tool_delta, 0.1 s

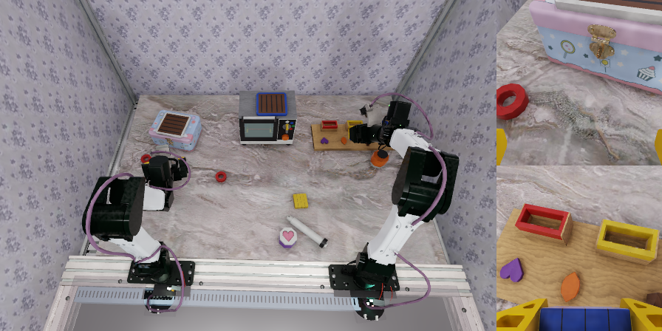R 381 806 640, -25 70 67, 96 9 27, 46. L -320 851 547, -22 45 86, 97 8 21, 93. Camera 906, -2 85 53, 100 2 0

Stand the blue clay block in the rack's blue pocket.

R503543497491500510489 L500500500
